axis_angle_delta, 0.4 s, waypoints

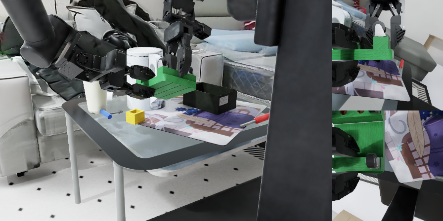R 237 57 178, -45 32 -84, -89 -15 42, 30. L 283 118 145, 0 -94 -35, -45 31 -84, 22. Camera -527 573 387, 80 -50 -33, -53 -85 0

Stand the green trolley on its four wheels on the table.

right position: -0.1 0.0 -0.1; rotation: 0.38 -0.35 -0.86 0.5; gripper: 5.0
left position: 0.0 -0.1 0.1; gripper: 0.0
